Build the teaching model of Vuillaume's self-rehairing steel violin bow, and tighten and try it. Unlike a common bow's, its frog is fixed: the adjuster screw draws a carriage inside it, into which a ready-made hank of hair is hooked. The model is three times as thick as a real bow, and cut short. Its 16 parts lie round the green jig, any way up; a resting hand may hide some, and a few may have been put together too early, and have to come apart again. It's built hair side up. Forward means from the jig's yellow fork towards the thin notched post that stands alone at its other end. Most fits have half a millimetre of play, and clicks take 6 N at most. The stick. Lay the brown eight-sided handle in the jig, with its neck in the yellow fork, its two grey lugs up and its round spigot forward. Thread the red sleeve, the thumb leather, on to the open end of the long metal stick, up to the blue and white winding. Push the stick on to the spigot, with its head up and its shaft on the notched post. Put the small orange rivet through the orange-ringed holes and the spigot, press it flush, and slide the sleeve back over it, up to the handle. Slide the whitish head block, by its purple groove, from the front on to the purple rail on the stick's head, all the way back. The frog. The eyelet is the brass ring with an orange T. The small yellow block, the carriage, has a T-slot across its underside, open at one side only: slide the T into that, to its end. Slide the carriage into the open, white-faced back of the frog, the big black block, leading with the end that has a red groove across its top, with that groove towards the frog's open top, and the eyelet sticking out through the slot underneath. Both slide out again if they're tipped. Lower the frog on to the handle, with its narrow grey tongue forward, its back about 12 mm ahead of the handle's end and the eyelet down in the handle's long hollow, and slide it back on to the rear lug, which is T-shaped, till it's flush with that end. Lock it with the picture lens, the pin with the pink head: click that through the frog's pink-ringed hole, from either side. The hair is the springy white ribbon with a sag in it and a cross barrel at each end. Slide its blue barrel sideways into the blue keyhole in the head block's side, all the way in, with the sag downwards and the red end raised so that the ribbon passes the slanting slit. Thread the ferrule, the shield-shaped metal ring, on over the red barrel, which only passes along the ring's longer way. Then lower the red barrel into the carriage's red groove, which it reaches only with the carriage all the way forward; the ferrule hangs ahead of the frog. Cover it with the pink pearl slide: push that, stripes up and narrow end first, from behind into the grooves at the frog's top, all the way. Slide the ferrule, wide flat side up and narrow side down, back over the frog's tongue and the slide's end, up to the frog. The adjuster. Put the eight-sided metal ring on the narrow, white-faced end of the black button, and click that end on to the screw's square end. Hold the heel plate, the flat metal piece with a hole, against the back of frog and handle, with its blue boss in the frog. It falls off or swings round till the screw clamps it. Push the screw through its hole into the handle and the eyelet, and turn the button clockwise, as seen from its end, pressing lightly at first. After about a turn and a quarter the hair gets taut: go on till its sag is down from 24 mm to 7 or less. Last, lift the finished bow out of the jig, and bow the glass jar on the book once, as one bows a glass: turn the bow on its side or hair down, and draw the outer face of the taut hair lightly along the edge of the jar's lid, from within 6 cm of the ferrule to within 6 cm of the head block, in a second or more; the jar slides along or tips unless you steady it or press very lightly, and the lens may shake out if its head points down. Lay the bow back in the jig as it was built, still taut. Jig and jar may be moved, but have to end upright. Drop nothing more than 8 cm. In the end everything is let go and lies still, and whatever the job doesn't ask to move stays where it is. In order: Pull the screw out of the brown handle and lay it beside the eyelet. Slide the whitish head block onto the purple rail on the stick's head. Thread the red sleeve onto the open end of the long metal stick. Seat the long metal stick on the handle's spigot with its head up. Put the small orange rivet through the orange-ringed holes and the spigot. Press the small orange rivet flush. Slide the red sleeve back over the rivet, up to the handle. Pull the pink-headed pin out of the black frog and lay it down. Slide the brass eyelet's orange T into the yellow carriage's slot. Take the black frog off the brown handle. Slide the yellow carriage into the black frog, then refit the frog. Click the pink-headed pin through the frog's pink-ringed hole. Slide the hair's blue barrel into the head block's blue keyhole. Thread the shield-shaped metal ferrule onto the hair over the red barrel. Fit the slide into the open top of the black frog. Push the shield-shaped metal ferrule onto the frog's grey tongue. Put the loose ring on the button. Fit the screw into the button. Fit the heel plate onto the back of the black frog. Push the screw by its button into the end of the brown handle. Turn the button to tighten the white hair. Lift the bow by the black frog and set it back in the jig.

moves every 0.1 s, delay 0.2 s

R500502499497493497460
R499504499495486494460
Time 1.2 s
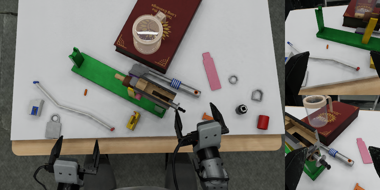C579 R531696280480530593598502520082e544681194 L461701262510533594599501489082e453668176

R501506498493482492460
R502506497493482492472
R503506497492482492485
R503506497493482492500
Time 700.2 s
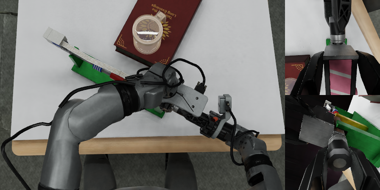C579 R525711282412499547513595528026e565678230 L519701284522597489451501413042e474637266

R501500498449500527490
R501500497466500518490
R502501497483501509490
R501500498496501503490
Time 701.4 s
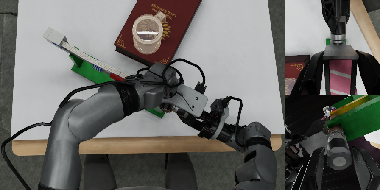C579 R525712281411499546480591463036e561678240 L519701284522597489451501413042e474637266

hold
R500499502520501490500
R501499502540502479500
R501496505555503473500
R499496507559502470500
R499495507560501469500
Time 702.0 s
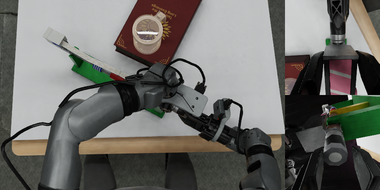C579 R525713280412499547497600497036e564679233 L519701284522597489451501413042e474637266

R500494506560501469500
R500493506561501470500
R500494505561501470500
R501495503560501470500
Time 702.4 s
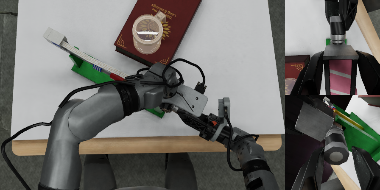C579 R525712281412499547532574560036e563681226 L519701284522597489451501413042e474637266

R503498500559502469500
R502499499559502469500
R502499499559501468500
R502501497538501478500
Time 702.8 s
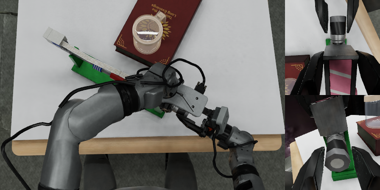C579 R524711282412496548548503588036e557684227 L519701284522597489451501413042e474637266

R504504495516501488500
R502502495503500496478
R500501498501499499478
R500500499501500500488
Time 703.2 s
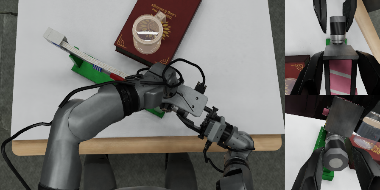C579 R525711281412498547545466583026e552686232 L519701284522597489451501413042e474637266

R500500500501500500489
R500499500500500500489
R499500500
R498500501
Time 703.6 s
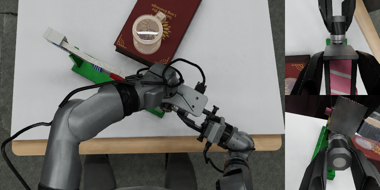C579 R525711281412498547545466583026e552686232 L519701284522597489451501413042e474637266

hold
hold
hold
hold
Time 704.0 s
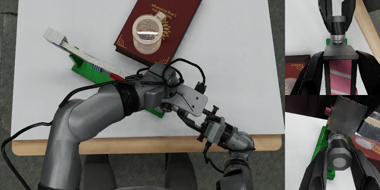C579 R525711281412498547545466583026e552686232 L519701284522597489451501413042e474637266

R499499500490500506490
R499499500479500511490
R498499500471499515490
R498499501469498516490
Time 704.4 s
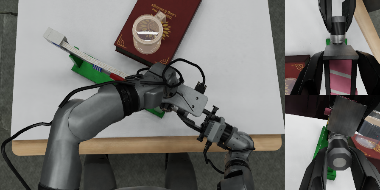C579 R525711281412498548547477585026e554686230 L519701284522597489451501413042e474637266

R498499501468499518490
R498499500468499518490
R499500500468500518490
R499500500468500517490
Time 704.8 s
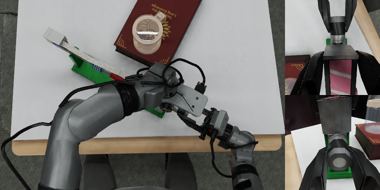C579 R525711281412498547546519587026e559684225 L519701284522597489451501413042e474637266

R499500500468500517490
R500500499468500517490
R500500499468500518490
R500500499468499517490
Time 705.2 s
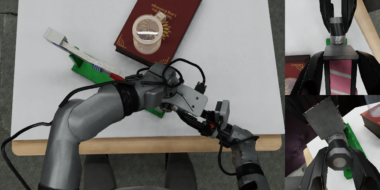C579 R524711281412498547539553575026e562682224 L519701284522597489451501413042e474637266

R500500499468499517490
R500500499468500517490
R501500499467500517490
R501500499467500517490
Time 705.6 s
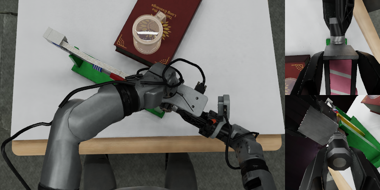C579 R524711282412498547525583549026e563680227 L519701284522597489451501413042e474637266

R501500498468500517490
R501500498468500517490
R502500499468499517490
R502500498468499517490
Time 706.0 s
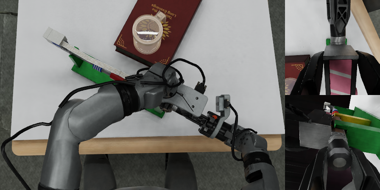C579 R524712282412499547504599510026e563679232 L519701284522597489451501413042e474637266

R502501498468500517490
R502500498467501517490
R502500498478501511490
R502500498489501506490
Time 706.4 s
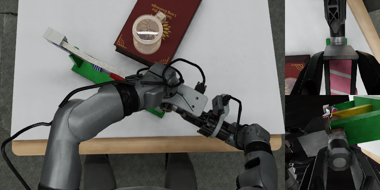C579 R524712282411499546487596477026e562679237 L519701284522597489451501413042e474637266

R502500498497501502490
hold
hold
hold
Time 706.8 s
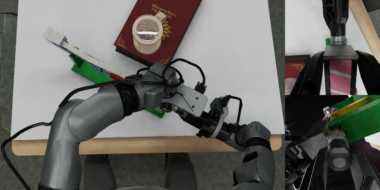C579 R524712282412499547480591464026e560678240 L519701284522597489451501413042e474637266

R501500499499500501514
R501500499499500501511
R501500500500500500506
R500498502
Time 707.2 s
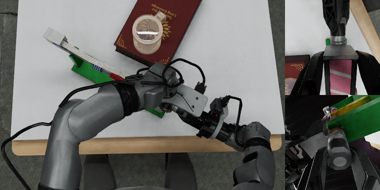C579 R525712281411500547480591463036e560678240 L519701284522597489451501413042e474637266

R500498502
R500498502
R500498502521501490500
R500498502541501480500
R500495505556502473500
R499495506559502470500
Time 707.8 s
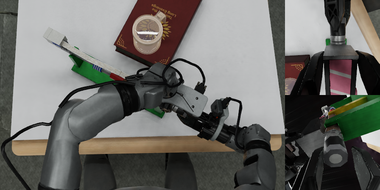C579 R525713280412499547489598481036e562679236 L519701284522597489451501413042e474637266

R499495506560502470500
R500494506560501470500
R500493506561501470500
R501493504560501470500
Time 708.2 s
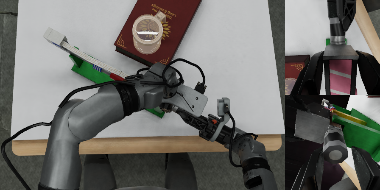C579 R524713281412500548525585546036e562681226 L519701284522597489451501413042e474637266

R501495502560501470500
R502497500559501469500
R502499499559501468500
R501498498559501468500
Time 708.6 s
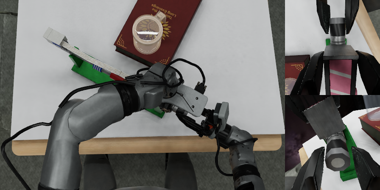C579 R524711282413497548545533583036e558684225 L519701284522597489451501413042e474637266

R502500496538501479500
R503503495516501489500
R502502495503500496478
R499501498501499499478
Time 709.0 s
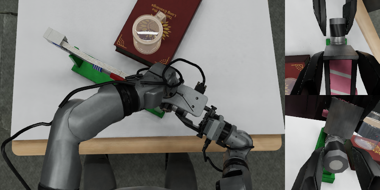C579 R525711281412497548546467582036e552686232 L519701284522597489451501413042e474637266

R500499499501500500488
R500500500501500500488
R500499500501500500488
R499500500
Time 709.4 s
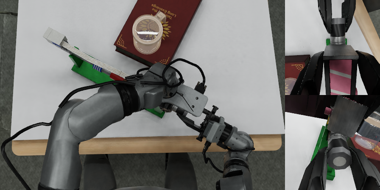C579 R524711281412498547545466583027e552686232 L519701284522597489451501413042e474637266

R498499500
hold
hold
hold
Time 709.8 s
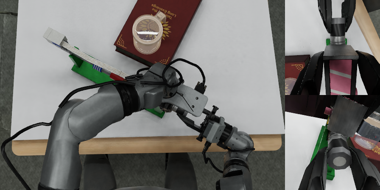C579 R524711281412498548545466582027e552686232 L519701284522597489451501413042e474637266

hold
R499500500489499506490
R499500500478499512490
R498499500471498516490
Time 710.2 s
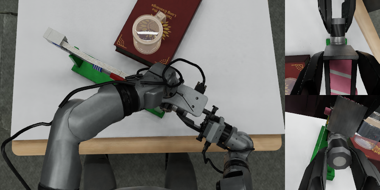C579 R524711281412498548546469583027e553686230 L519701284522597489451501413042e474637266

R498500501469499517490
R498500501469499517490
R498500500468499517490
R498500500468499518490
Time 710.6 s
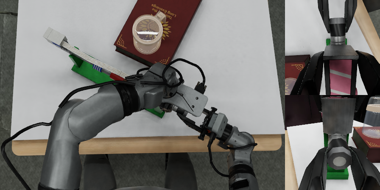C579 R524711281412498547547503588027e556685225 L519701284522597489451501413042e474637266

R498500500468499518490
R499500500468499518490
R499500500468500518490
R499500500467500518490
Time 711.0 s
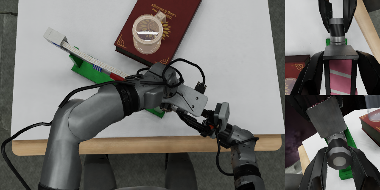C579 R525711281412498547540548578027e560683224 L519701284522597489451501413042e474637266

R499500500467500517490
R499500500468499517490
R499500499468499517490
R499500500468500518490
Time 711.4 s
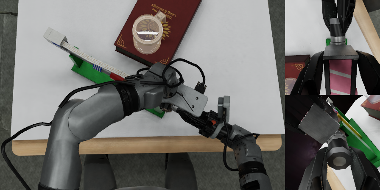C579 R525711282412499547527580553027e562682225 L519701284522597489451501413042e474637266

R499500500467500518490
R499500499467500518490
R499500499467500518490
R499500500468500518490
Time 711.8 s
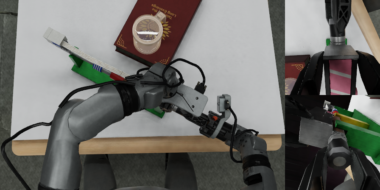C579 R525711282412499547509598519027e563680230 L519701284522597489451501413042e474637266

R499500500468500518490
R499500499468500517490
R499500499468500517490
R499500499478500512490
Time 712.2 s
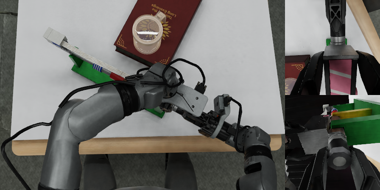C579 R525712282411499547492599486027e562680235 L519701284522597489451501413042e474637266

R500500499489501507490
R499500499497500503490
hold
hold
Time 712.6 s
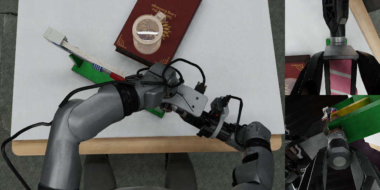C579 R525712282412499547481592465027e560679240 L519701284522597489451501413042e474637266

hold
hold
R499499500499501501514
R500500500499500501510
